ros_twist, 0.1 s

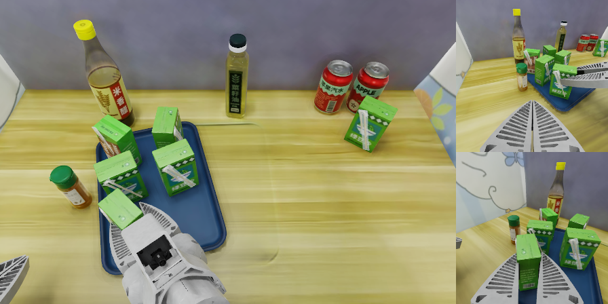R 414 276 78, 69 55 -48, 62 -78 0, 40. L 334 414 95, 80 -28 -53, -33 -94 0, 0. Camera 208 121 556, 58 0 -82, 1 -100 0

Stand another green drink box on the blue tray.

right_twist: {linear: {x: 0.000, y: 0.000, z: 0.004}, angular: {x: 0.00, y: 0.00, z: 0.00}}
right_gripper: {position: 0.033}
left_twist: {linear: {x: 0.000, y: 0.000, z: 0.000}, angular: {x: 0.00, y: 0.00, z: 0.00}}
left_gripper: {position: 0.000}
